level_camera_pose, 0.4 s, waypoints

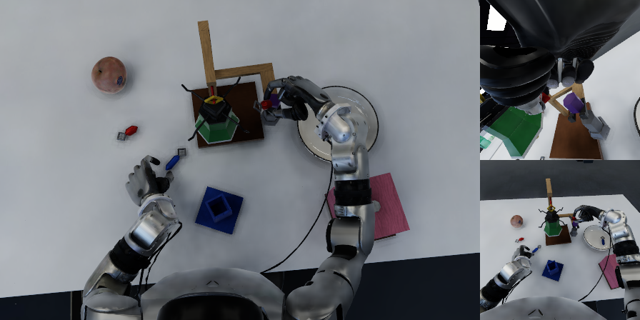R 54 784 319, -78 62 -12, 23 11 -97, 15, tips -11 -81 135, -10 -109 133, 0 -77 86, 15 -79 83, 27 -83 74. L -167 932 228, 42 77 49, -77 2 63, 27, tips 0 77 133, -3 117 132, 6 81 80, 21 84 75, 35 84 71. Camera 956, 0 97 26, 100 0 0
R514696330422562488523511403015t500500500i500500500m500500500r500500500l500500500 L458733307542577549423502563027t500500500i500500500m500500500r500500500l500500500

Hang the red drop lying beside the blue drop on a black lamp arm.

R509689343416554489514502401006t500501500i500499500 L460732307542576549423501564031t500501500i500499500
